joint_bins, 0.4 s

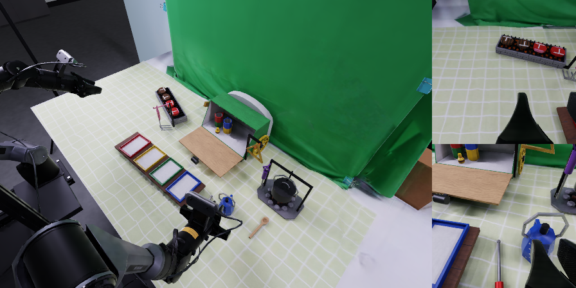R joints 5 92 -13 -15 -49 4, 329 -230 87, 86 25 -45, 29 -96 1, 20. L joints 27 52 -34 -42 32 53, 275 353 221, 81 3 -58, 3 -100 0, 45. Camera 125 -444 698, 45 48 -75, 74 -68 0

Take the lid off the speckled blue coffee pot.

125 129 129 124 126 129 50 128 128 128 128 128 128 113
